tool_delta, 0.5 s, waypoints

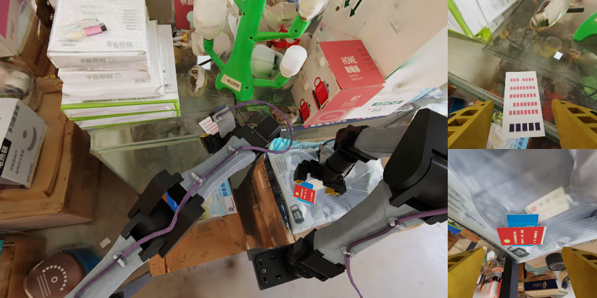R 378 673 184, -5 98 -20, 95 -1 -32, 93. L 42 604 333, -49 58 65, 79 -2 61, 68. Camera 615, 11 91 41, 99 -12 0

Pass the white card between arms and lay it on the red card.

R495500485500500500501 L493496502501497503501
